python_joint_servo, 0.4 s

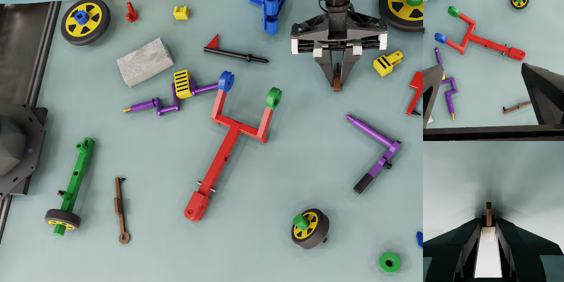R joints -42 18 29 24 63 32, 142 -201 13, -46 2 -89, -1 -100 -1, 10. L joints 3 -47 23 -5 62 4, -2 207 393, 0 -77 -63, -100 1 -1, 67. Camera -244 -205 707, 34 29 -89, 10 -96 -27
right.servo_j([-0.737, 0.322, 0.510, 0.424, 1.100, 0.554])
right.gripper.move(0.010)
left.servo_j([0.051, -0.816, 0.398, -0.084, 1.087, 0.066])
left.gripper.move(0.067)

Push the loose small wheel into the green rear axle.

right.servo_j([-0.745, 0.322, 0.508, 0.424, 1.103, 0.550])
right.gripper.move(0.000)
